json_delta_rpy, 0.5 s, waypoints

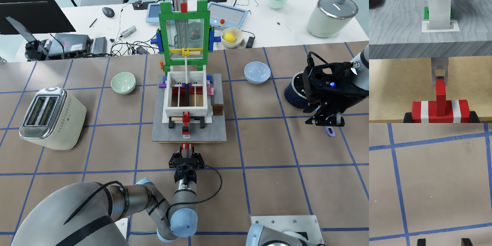R 399 -367 333, 0 0 -100, 99 -12 0, 33. L 383 -2 75, 86 -3 -51, -3 -100 0, 47. Camera 182 -28 795, 41 4 -91, -2 -100 -6

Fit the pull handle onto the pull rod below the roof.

{"right": {"position": {"x": 0.3, "y": -0.2, "z": 0.5}, "rotation": {"roll": 0.0, "pitch": -0.1, "yaw": 0.0}}, "left": {"position": {"x": 7.2, "y": -0.7, "z": 0.2}, "rotation": {"roll": 0.3, "pitch": -0.3, "yaw": -0.1}, "grip": 0.08}}
